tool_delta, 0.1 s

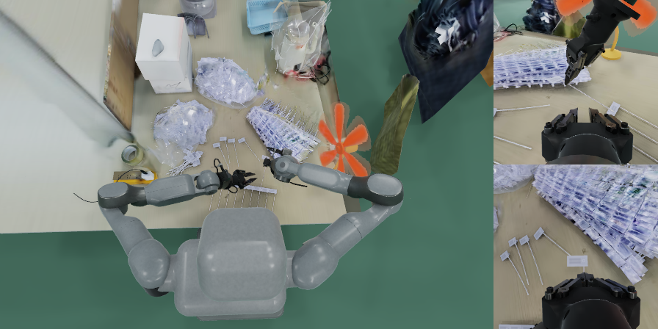R 111 1261 486, -20 89 40, 93 31 -22, 1. L 50 1256 415, 72 61 33, 43 -2 -90, 23. Camera 1346, 1 93 36, 100 -1 0

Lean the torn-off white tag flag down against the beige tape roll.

R508470512504500501499 L507483484512507488499
